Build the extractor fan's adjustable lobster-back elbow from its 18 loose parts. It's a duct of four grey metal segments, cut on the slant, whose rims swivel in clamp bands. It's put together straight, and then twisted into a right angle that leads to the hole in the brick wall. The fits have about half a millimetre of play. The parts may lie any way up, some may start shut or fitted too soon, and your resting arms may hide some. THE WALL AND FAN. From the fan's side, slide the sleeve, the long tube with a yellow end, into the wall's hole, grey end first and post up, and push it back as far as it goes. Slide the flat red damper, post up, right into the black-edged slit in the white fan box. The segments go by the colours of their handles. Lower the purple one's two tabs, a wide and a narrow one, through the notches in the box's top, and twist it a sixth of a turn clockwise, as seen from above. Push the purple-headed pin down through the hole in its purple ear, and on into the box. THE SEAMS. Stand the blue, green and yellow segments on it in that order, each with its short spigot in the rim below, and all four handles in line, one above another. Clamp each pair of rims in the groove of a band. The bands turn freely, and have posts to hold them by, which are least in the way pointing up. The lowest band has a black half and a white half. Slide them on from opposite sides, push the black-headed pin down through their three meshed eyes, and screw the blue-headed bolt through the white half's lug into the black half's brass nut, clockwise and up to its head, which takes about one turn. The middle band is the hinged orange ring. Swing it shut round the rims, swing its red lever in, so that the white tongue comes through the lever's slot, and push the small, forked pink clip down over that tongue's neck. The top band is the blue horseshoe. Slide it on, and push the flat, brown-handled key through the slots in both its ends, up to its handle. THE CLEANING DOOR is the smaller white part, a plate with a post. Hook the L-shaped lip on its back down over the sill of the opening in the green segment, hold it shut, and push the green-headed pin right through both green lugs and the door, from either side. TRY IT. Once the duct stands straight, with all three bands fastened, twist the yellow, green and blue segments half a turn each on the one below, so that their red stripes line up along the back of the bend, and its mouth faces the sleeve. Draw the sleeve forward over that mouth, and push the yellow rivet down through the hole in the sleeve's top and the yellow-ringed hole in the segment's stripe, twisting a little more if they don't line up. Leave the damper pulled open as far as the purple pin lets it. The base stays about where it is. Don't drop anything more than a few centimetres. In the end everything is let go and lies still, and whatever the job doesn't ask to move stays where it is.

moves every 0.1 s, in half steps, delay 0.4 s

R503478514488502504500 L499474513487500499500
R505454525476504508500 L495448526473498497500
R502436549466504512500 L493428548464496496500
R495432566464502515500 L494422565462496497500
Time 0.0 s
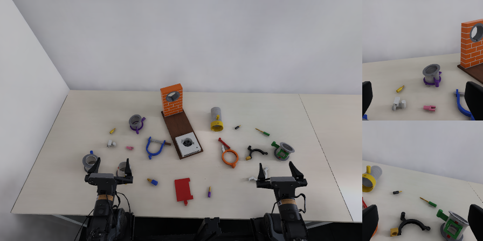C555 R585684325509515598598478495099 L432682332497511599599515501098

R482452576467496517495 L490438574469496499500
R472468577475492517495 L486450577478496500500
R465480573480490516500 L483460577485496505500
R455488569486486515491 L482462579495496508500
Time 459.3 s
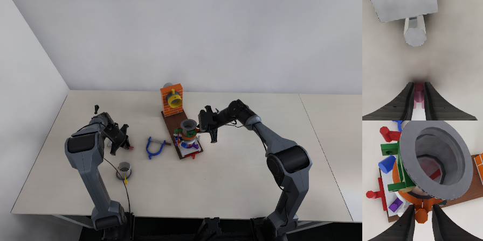C555 R517697372440579513488474596018 L429732370525597494525499597010

R498502518502492489500
R496500517506486476500
R497500515508482465500
R498504511507480459500
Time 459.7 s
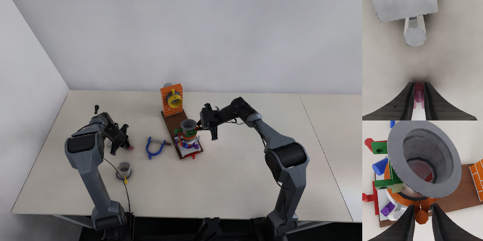C555 R516696375436576512487473595018 L429732370525597494525499597010

R501508506504488472500
R505510503501496484500
R503512502498500492500
R504510505
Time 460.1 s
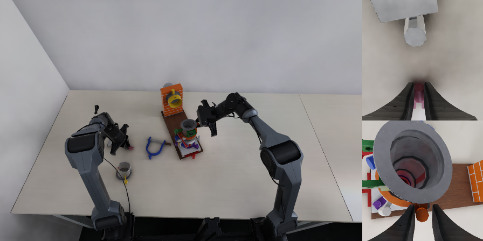C555 R515694378447584511473471592018 L429732370525597494525499597010

R504508505
R504506505
R502506504
R502504501
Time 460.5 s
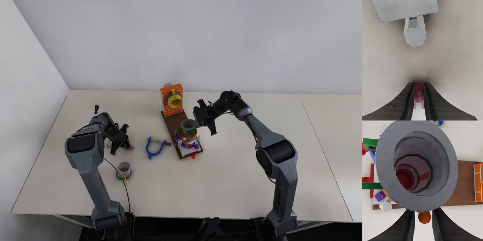C555 R515695378452587510469472591018 L429732370525597494525499597010

hold
hold
hold
L500472500502504504491
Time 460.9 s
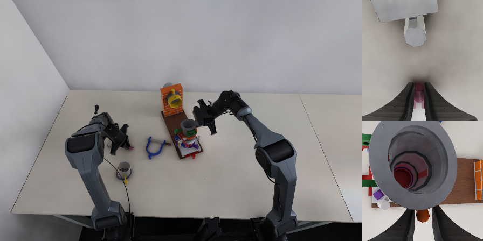C555 R515696378453588510469473591018 L429732370525597494525499597010

L497446501506508509491
L497446505516518515491
L495456511524526522491
L499474513527532525491
L500486514529534526491
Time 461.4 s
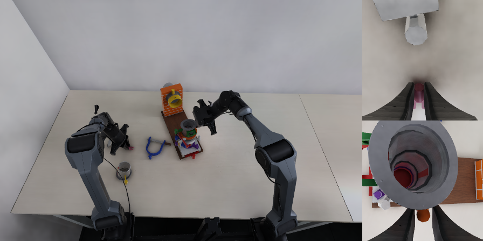C555 R515696378453588510469473591018 L429730369524597494526499596010

L501488517531536525491
L502484518532536523491
L505480518532536523491
L510478518532536523491
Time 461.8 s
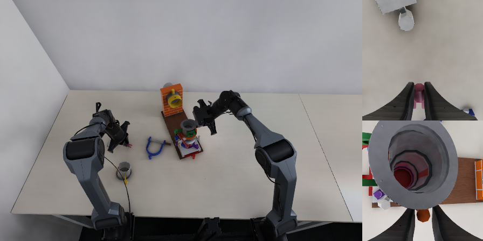C555 R515696378453588510469473591018 L429724370513599502541493591010

L512476518532538523491
L516474520534540522491
L520472517532540521491
L522472517532540521491
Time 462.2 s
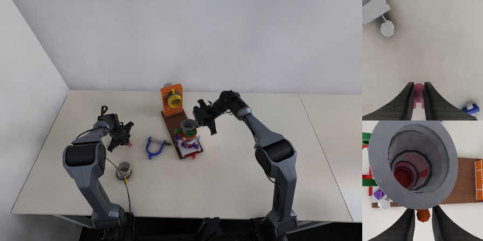C555 R515696378453588510469473591018 L430723372503599515559485579010

L526470515530540520491
L530468512531542518491
L534466510531542518491
L537466510531542518491
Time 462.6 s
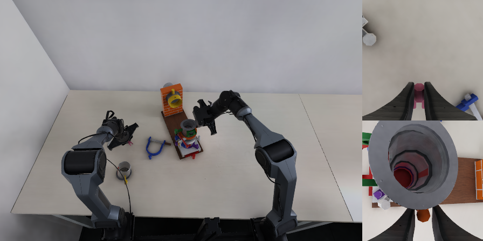C555 R515696378453588510469473591018 L432720374498595530576482563010

L540466509532542516491
L543464507533544515491
L547462504535544513491
L552458505535542513491
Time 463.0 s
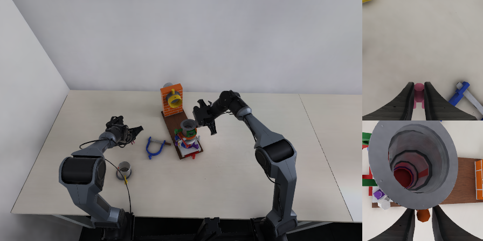C555 R515696378453588510469473591018 L438715374497589545591483539010

L555452512537540510491
L558448516540538504491
L562440521543536499491
L565434521545534496491
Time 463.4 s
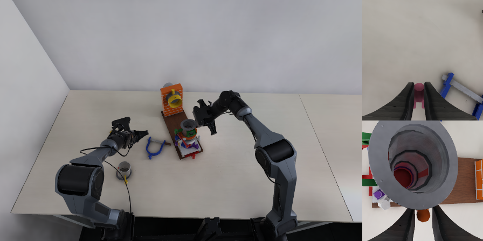C555 R515696378453588510469473591018 L443712374502583556597486518010

L569434511544536498491
L570436498542538498491
L571444482538538501491
L573450469535540501491
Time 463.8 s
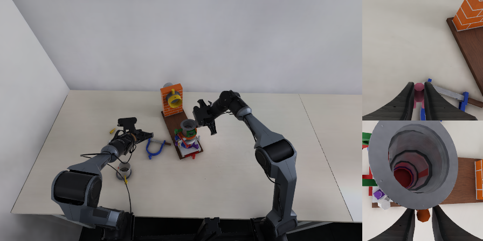C555 R515696378453588510469473591018 L451705377512571570599486496010

L574456460534542506491
L574458455534544506491
L579462456534546506491
L580464457533546505491
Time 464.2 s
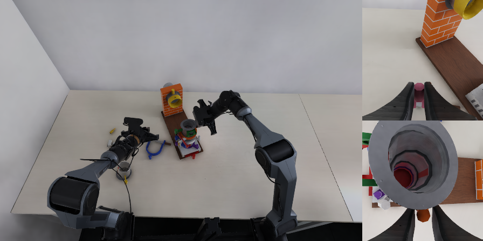C555 R515696378453588510469473591018 L461697375526557578596490475010

L585468457534546503491
L585470457535544501491
L587470461534542498491
L583474468533540497491
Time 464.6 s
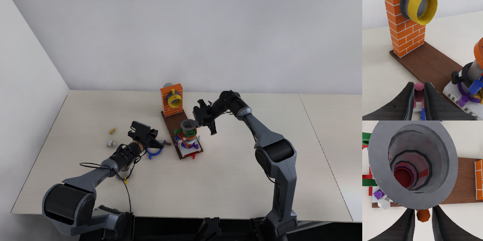C555 R515696378453588510469473591018 L472693369542547578588500452010

L560480477524528496491
L550482478522522495491
L546484477519520496491
L543486478519520496491
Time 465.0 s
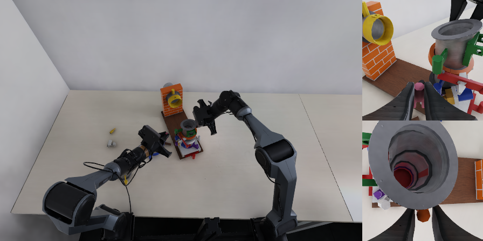C555 R515696378453588510469473591018 L485690363559535572574511434010

L536486481516518494491
L530486484513514494491
L524492485512512493491
L523498486510510495491
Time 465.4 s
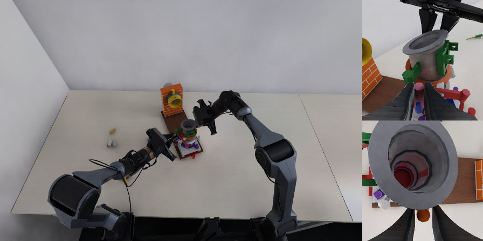C555 R515696378453588510469473591018 L493689360568528568565520427010

L521502485510510495491
L520502487510510495491
L519502489510510492491
L515498491507508493491
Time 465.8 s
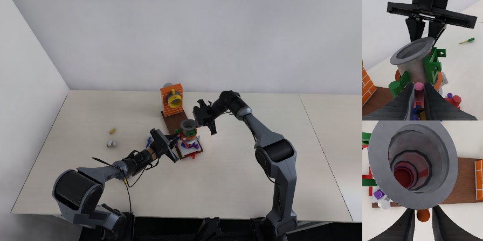C555 R515696378453588510469473591018 L495689359571524566562523425010

L511494490507504493491
L508490491504502493491
L505490492503502495491
L504492493502502494491
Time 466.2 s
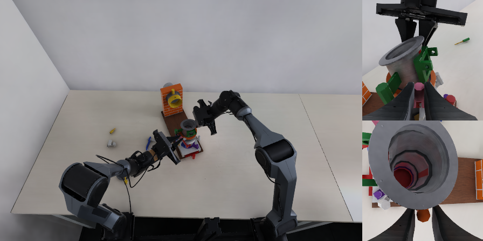C555 R515696378453588510469473591018 L498691359574522564559526423010

L504492493502502494491
L503492495
L503496495
hold
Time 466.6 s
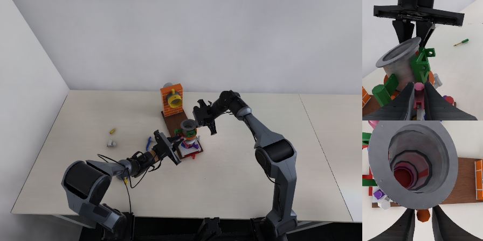C555 R515696378453588510469473591018 L498690358574520564559526423010

hold
hold
hold
L496504502
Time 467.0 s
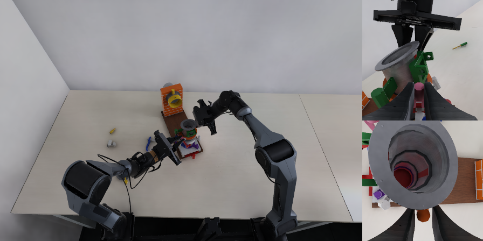C555 R515696378453588510469473591018 L499690358575518563558526423010

L493510503501502498491
L493510503
L494510501
L496508502499500502491
L496510502
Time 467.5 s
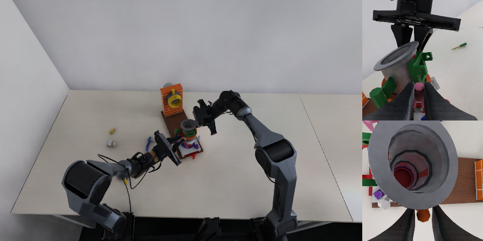C555 R515696378453588510469473591018 L499690358576518563558525423010

L495512504
L498510503
L501504503
L502502504
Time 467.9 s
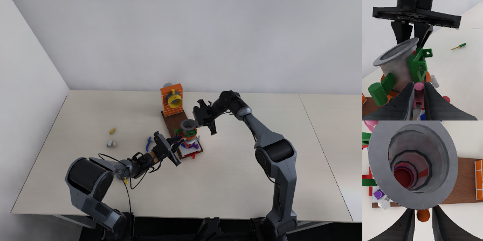C555 R515696378453588510469473591018 L499691358576517563559524423010

L501502506
L503500507
L505500508
L502504508
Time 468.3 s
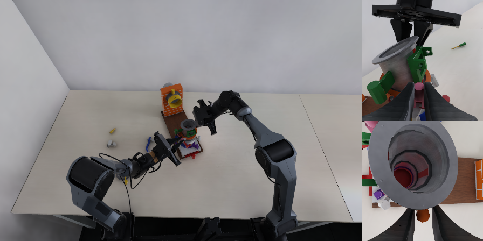C555 R515696378453588510469473591018 L499692358576517563559523422010

L497508508
L496512507
L496514507
L496514507
L494514506
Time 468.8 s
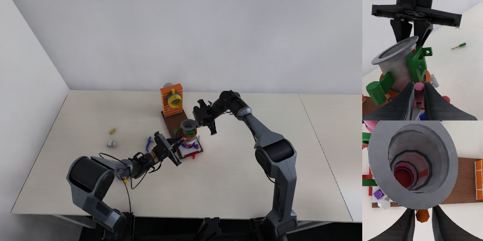C555 R515696378453588510469473591018 L499692358576517563559523422010

L500500500500500500491
hold
hold
hold
